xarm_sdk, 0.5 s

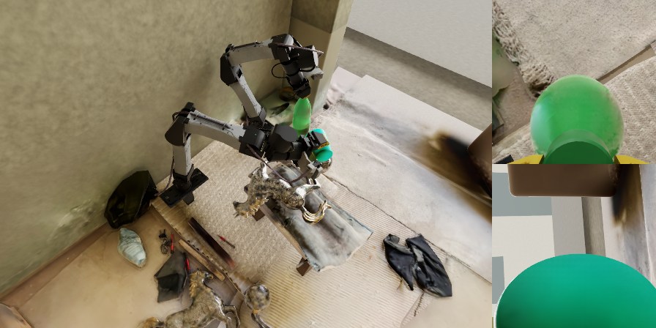R 415 99 477, 50 83 -25, -7 -25 -97, 63. L 160 344 424, 27 38 -89, 88 -48 6, 29. Camera 656 -494 1197, -42 42 -80, 71 71 0
right.set_servo_cartesian([414.8, 99.4, 476.7, -104.5, -3.7, -30.0])
right.set_gripper_position(571)
left.set_servo_cartesian([159.6, 344.4, 424.5, 175.9, -27.4, 63.4])
left.set_gripper_position(260)

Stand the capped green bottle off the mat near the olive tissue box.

right.set_servo_cartesian([414.8, 99.2, 476.6, -104.6, -3.7, -30.0])
right.set_gripper_position(204)
left.set_servo_cartesian([126.8, 415.4, 392.6, 180.2, -24.3, 66.4])
left.set_gripper_position(0)
